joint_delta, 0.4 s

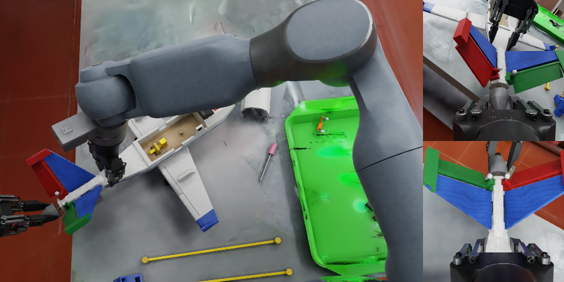R joints -142 -85 97 75 55 -38 -46, 461 149 75, -7 26 -96, 97 24 0, 40. L joints -52 -31 123 -75 -79 -6 68, 431 284 77, -7 -75 -66, -91 -22 34, 34. Camera 113 41 900, 38 -16 -91, -38 -92 0

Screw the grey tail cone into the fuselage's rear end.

R500500500500500500500487 L450548512426566481417466
